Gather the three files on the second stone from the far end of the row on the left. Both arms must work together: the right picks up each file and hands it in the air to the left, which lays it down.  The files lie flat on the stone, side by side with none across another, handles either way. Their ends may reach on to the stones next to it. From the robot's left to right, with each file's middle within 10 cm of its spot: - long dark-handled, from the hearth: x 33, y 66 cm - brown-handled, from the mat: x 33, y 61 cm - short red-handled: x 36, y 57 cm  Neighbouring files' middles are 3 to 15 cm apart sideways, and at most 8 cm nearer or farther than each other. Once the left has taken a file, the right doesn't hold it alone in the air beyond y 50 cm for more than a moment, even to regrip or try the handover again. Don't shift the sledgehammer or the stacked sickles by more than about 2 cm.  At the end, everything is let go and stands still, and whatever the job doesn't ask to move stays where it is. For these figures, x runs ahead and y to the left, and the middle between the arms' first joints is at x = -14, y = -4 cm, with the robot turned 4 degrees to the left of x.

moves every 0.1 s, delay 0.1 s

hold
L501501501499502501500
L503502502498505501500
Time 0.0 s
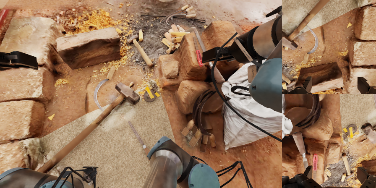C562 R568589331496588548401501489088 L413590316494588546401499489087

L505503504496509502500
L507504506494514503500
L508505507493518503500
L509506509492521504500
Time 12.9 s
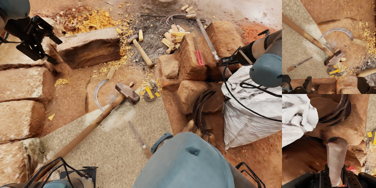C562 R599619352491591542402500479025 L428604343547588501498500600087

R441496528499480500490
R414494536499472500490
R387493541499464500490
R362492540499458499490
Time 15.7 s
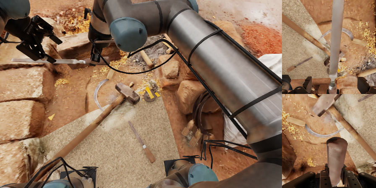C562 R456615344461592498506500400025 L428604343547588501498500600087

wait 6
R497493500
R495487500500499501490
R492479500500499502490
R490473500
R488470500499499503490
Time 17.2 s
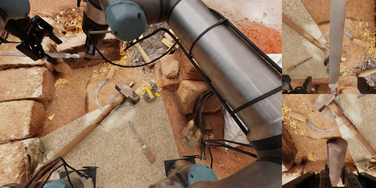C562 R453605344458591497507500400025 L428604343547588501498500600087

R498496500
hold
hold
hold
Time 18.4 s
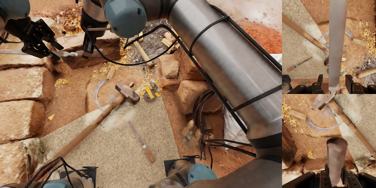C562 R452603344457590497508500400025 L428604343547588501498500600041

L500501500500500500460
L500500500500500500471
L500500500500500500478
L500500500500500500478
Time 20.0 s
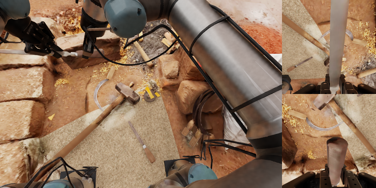C562 R452603344457590497508500400025 L428604343547588501498500600022

R506487501500500500529
R512474501500500500528
R517463502500500500511
R518460502
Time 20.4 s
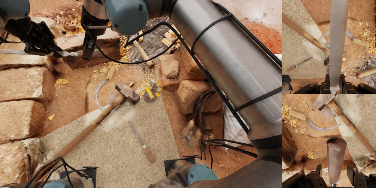C562 R453601344458591497507500400054 L428604343547588501498500600022

R518460502
R513470501
R509479501
R505488500
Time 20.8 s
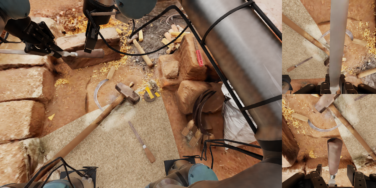C562 R458592344458591497507500400054 L428604343547588501498500600022

R502493500
R501496500
R500497500
hold
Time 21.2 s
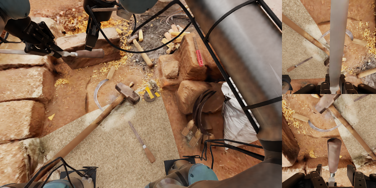C562 R458590344458591497507500400054 L428604343547588501498500600022

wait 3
L498501501
L495504502501502501490
L488509504501505502490
L480515507502508504490
L471520509503511506490
L462526510504514507490
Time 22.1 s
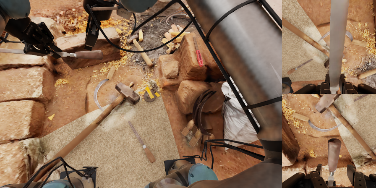C562 R458590344458590497507500400054 L426606343546589500501499600022

L454532511504517508490
L446537511505520509490
L438542511505523510490
L431546510504526510490
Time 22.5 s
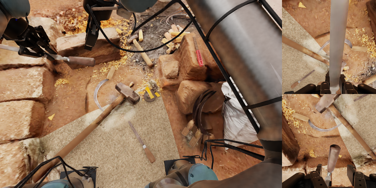C562 R458590344458590497507500400054 L414614346539592497517496598021

L425549508503529510490
L420552505502531510490
L416555502501533509490
L412557498500535508490
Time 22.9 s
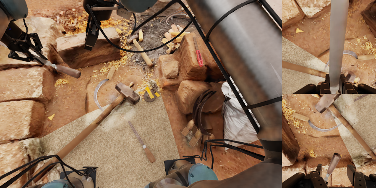C562 R458590344458590497507500400054 L396626348529595492540495591021

L410558493498536507490
L408559489497537506490
L408559484495538505490
L408559480494538503490
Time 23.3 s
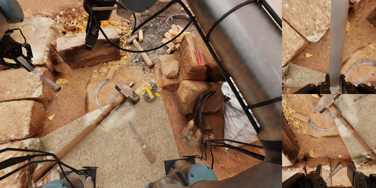C562 R458590344458590497507500400054 L375640347520596483566500575021

L410558476493538502490
L413556473492538500490
L416554471491537499490
L420552469491535497490
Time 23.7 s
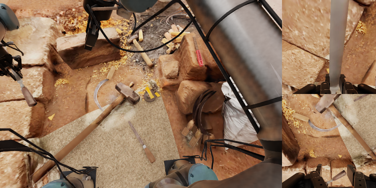C562 R458590344458590497507500400054 L356652342512596474584504554021

L425549467491533496490
L431545467491531495490
L437542467491528495490
L444537469491525494490
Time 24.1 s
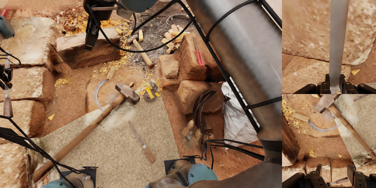C562 R458590344458590497507500400054 L338664335506593464596505528021

L452533472492522494490
L460527476493519495490
L468522480494515496490
L477516485496511497490
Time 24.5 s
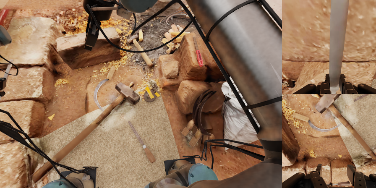C562 R458590344458590497507500400054 L326672328502590457600502509022

L485510490497507498490
L491506494498504499490
L495503497
L497502499
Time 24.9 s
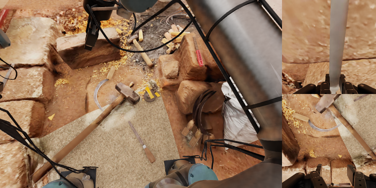C562 R458590344458590497507500400054 L321675326501589454600500501022

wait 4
L500503499
L500506499
L500508499
L500510500
L500511499
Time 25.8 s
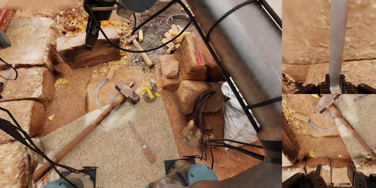C562 R458590344458590497507500400054 L321676325500589454600500501022

L500509499
L500509499
L500508499
L500507500499500500490
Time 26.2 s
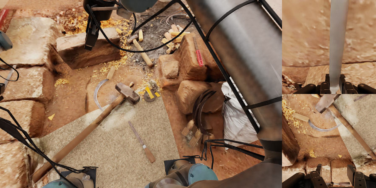C562 R458590344458590497507500400054 L321678325500589454600500501022

L500507500
L500506500
L500506500
L500505500
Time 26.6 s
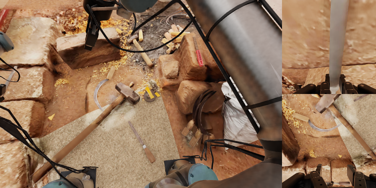C562 R458590344458590497507500400054 L321680325501588453600500501022

L500505501
L500505500
L501505500
L501505500
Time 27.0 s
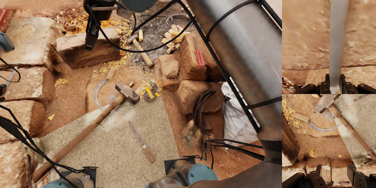C562 R458590344458590497507500400054 L320681325500588453600500501022

L501505500
L501505500
L501505500
L501505500
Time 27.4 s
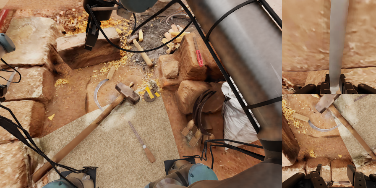C562 R458590344458590497507500400054 L320682325500588453600500501022

L501504500
L501503500
L501502499
hold
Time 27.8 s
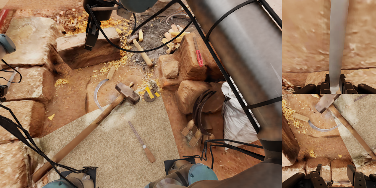C562 R458590344458590497507500400054 L320683325500588453600500501022

hold
L501500500499499500515
L500500500499499500515
L500488500499499500515
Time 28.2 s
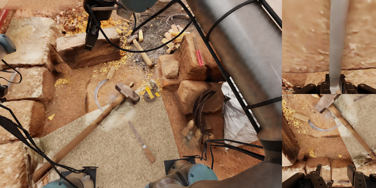C562 R458590344458590497507500400054 L321683325501588453600500501022

L500476501500500500515
L510457502500496500514
L520440504500492500500
L539436508501484500520
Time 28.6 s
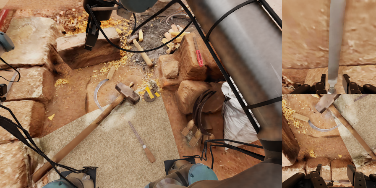C562 R458590344458590497507500400054 L321677325502588452600500503036

L555438510501477500520
L567442512501472500520
L574445513500469500520
L558458510500476500510
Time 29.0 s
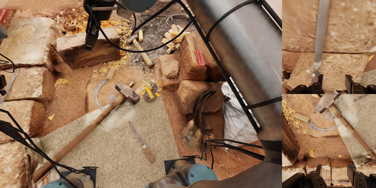C562 R458590344458590497507500400054 L332664327509588453598500519051

L560459511500475500500
L562459511500475500500
L568455512500472500500
L574453512500470500500
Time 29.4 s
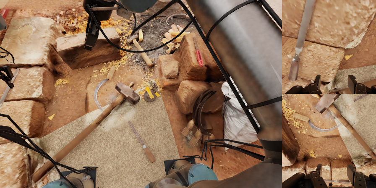C562 R458590344458590497507500400054 L349653330520588457591500542056

L578451513500468500500
L560462510500475500500
L561461510500475500500
L563460510500474500500
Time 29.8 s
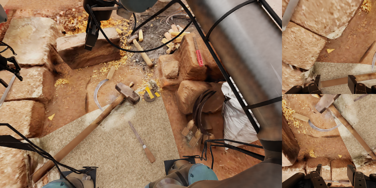C562 R458590344458590497507500400054 L364644332529588462579500561056

L569456511500472500500
L574453512500469500500
L577451512500468500500
L560462510500475500500
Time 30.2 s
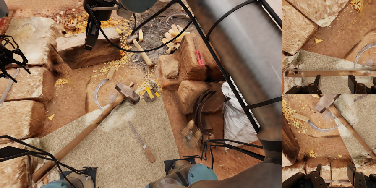C562 R458590344458590497507500400054 L382633335538588471561500579056

L561462510500475500500
L562461510500475500500
L568457511500472500500
L574453512500470500500
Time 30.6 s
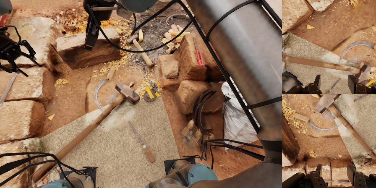C562 R458590344458590497507500400054 L397624338543588480542500591056

L577451512500468500500
L560462509501475500500
L560462509501475500500
L557463509501476500500
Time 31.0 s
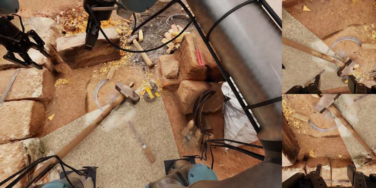C562 R458590344458590497507500400054 L413613340546588491519500598056

L559462510500475500500
L547470507500481499500
L533479504500487499500
L519487502500493499500
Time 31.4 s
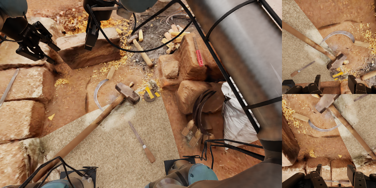C562 R458590344458590497507500400054 L424606342546589499502500600056

L510493501500497500500
L505496500
L503498500
L502498500
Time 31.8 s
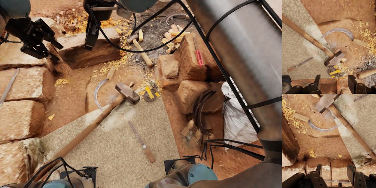C562 R458590344458590497507500400054 L428604343547588500498501600056

L501498500
L501498499
L501498499
L501498499
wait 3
R501502500500499500500
R502507499501497499500
R504514497502494498500
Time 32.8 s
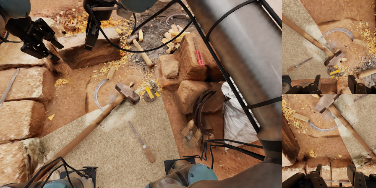C562 R458590344458590497508500400054 L428604343547588501498500600056

R507524495503491497500
R511534493504487496500
R514544490504482495500
R518554487505478494500
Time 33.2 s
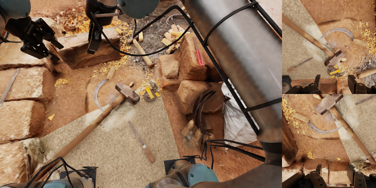C562 R460595343460591496514502401054 L428604343547588501498500600056

R521562483505474493500
R525570479506471492500
R529576474506467492500
R532582469505464491500
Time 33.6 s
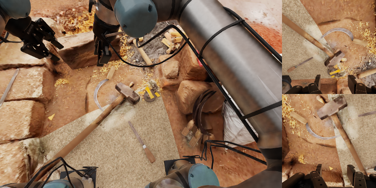C562 R464609340466594492534504406054 L428604343547588501498500600056

R536586464505461491500
R539589459504459492500
R542590453503457492500
R545591448501455493500
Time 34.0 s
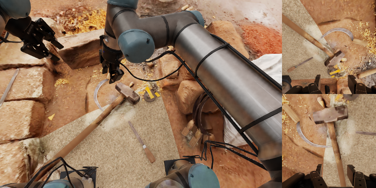C562 R473632330478597486565504424054 L428604343547588501498500600056

R548591443500454493500
R550589439499453494500
R552587435497452494500
R554583432496452495500
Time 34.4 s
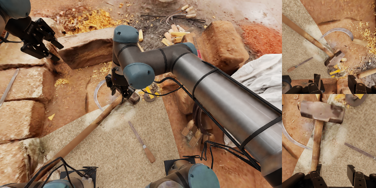C562 R485654317490597480589500455054 L428604343547588501498500600056

R554579429495452496500
R555574428493453497500
R554568427492455498500
R553562428491457498500
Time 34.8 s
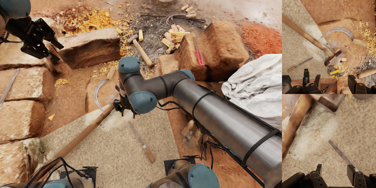C562 R497672300502597474600496493054 L428604343547588501498500600056

R551556430491459499500
R549550433491462499500
R545544437491465500500
R541538443491469500500
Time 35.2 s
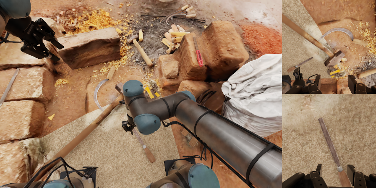C562 R509686283513594469596496526054 L428604343547588501498500600056

R537532449491473500500
R531526457492477500500
R525520465494482500500
R518514475496487500500
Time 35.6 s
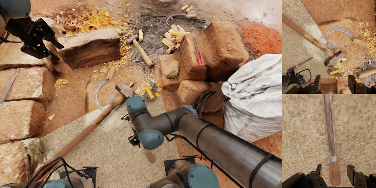C562 R516692272519592467589498545054 L428604343547588501498500600056

R512509484497492500500
R507505490498495500500
R504502495
R502501497
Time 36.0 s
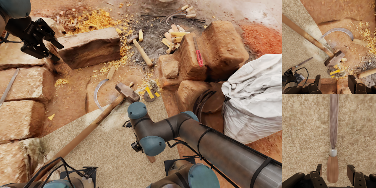C562 R520695268522591465585500553054 L428604343547588501498500600056

R501500499
R501500499
hold
R502504498
R502508496
R503512495
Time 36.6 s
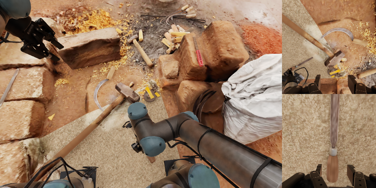C562 R520695267522591465585500553054 L428604343547588501498500600056

R503513495
R503512496
R503510496
R503509497
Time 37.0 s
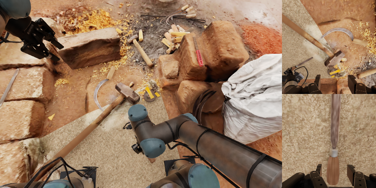C562 R521698266522591465585500553054 L428604343547588501498500600056

R502508497
R502507497
R502507497
R502507497
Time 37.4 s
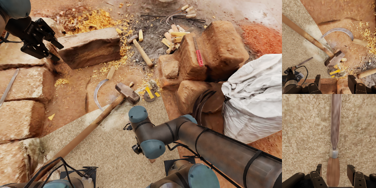C562 R521700266522591465585500553054 L428604343547588501498500600056

R502507497
R502506497
R502506498
R502506498
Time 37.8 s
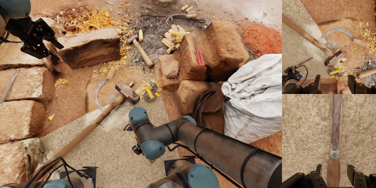C562 R521702265522591465585500553054 L428604343547588501498500600056

R502505498
R502505498
R502504498
R502504498
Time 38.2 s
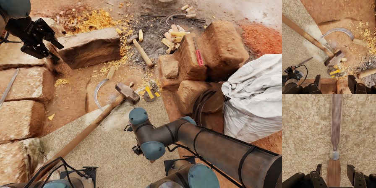C562 R521703265522591465585500553054 L428604343547588501498500600056

R502504498
R501504498
R501504498
R501503498
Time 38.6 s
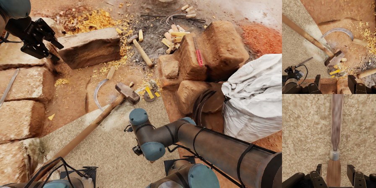C562 R522703264522591465585500553054 L428604343547588501498500600056

R501504498
R501504498
R501504498
R501503498
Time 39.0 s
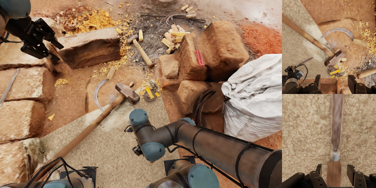C562 R522704264522591465585500553054 L428604343547588501498500600056

R501503498
R501503498
R502504498
R501503499
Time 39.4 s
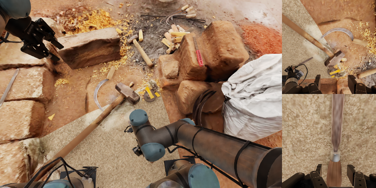C562 R522705264522591465585500553054 L428604343547588501498500600056

R501502499
R501502499
hold
hold
